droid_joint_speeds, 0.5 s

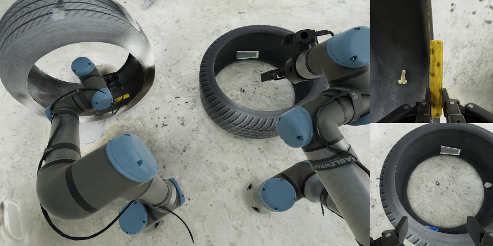R joints -73 -55 -111 -77 83 14, 381 -330 425, 48 1 -88, 2 -100 0, 88. L joints -67 -98 -106 -58 92 96, 558 371 186, 11 5 -99, -95 -29 -12, 18. Camera 12 2 994, 40 2 -92, -14 -99 -9

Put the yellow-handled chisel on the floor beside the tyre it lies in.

[0.00, 0.00, 0.00, 0.00, 0.00, 0.00, 0.00, -0.04, -0.13, -0.29, 0.28, -0.01, -0.04, 1.00]
